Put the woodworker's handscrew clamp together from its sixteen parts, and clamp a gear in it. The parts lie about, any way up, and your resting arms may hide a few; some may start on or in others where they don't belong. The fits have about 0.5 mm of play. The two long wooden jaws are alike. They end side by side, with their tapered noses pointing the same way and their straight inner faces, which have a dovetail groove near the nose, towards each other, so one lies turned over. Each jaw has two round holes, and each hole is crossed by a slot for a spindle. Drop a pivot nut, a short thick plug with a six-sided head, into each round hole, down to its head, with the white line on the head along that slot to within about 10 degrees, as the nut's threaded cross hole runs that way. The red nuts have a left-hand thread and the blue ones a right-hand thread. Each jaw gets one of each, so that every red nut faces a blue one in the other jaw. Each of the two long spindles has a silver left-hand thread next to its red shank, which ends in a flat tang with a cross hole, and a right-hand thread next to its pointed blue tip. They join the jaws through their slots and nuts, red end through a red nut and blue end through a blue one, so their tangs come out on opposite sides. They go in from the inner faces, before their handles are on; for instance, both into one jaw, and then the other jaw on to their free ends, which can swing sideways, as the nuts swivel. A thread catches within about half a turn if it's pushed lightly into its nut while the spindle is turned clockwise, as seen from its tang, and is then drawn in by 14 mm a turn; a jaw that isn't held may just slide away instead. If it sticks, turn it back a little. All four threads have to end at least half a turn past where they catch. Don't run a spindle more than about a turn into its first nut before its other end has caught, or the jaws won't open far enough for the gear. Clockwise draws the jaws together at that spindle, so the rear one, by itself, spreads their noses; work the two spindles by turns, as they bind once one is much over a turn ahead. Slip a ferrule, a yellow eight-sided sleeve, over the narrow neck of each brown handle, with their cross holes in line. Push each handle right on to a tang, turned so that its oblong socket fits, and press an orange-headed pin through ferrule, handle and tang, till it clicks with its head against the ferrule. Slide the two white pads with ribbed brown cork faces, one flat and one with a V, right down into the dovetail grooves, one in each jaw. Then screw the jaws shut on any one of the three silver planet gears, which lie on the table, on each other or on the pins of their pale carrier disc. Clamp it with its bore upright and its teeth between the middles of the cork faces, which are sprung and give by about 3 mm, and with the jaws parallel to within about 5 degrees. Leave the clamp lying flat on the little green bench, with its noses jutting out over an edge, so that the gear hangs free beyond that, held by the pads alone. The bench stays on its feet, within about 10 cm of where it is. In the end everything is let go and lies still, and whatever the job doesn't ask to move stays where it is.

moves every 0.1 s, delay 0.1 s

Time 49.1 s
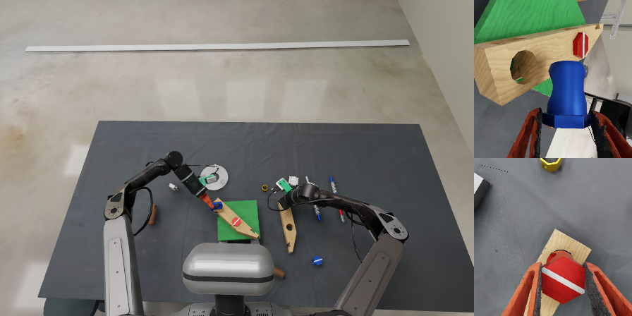C560 R546779358480594528580499560032 L470757344558560444536420452036

L507498503
L506497503498501499490
L506497503
L506497503
L505497502
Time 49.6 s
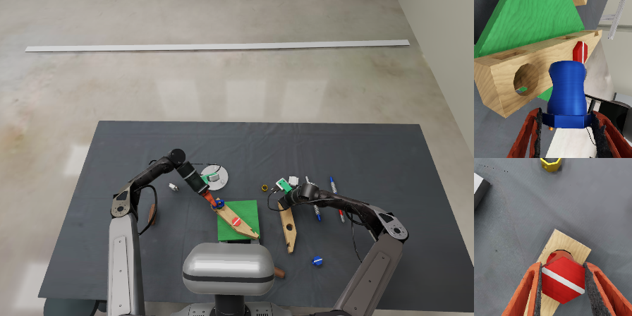C560 R546779358480594528580499560032 L472757346558559443536419453036

L504497501
L504497501498501499490
L504497501
L505497501
L504497500
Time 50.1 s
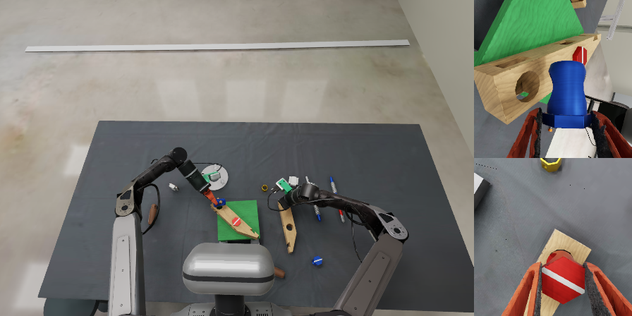C560 R546779358480594528580499560032 L474757347558558443535419453036

L504497501
L504497501
L504497501498500499490
L504497500
L503497500
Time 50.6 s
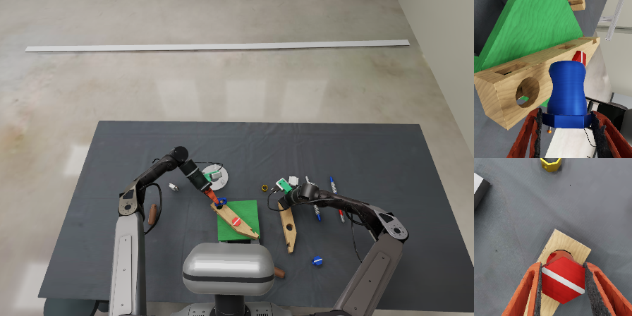C560 R546779358480594528580499560032 L475757348558558443536419454036

L503497500
L504497500
L504497501
L503497500
L503497499485488513490
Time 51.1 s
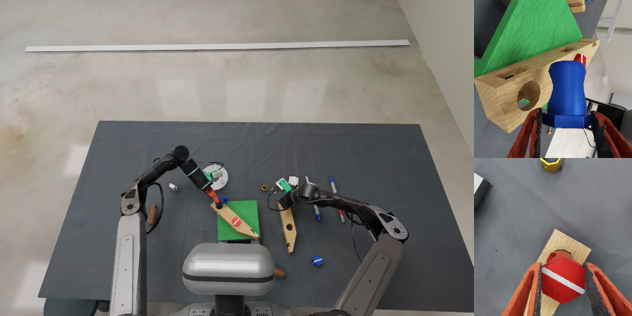C560 R546779358480594528580499560032 L475757349558558442536419454036

L502497499471475526490
L502497499467471530490
L502498499467470530490
L502498498468471530490
L501499498468471529490
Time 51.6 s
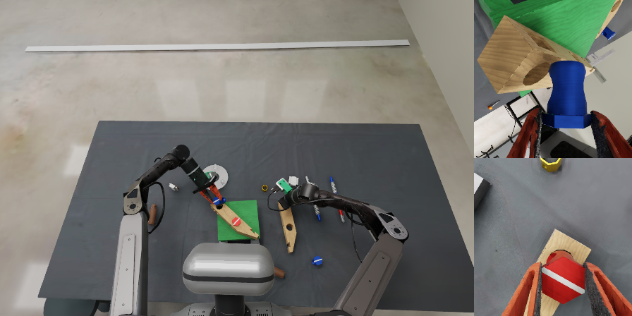C560 R546779358480594528580499560032 L476757349558558442579443522036

L501499498468471529490
L500500498467470530490
L500500498481484517490
L500500498495497503490
hold
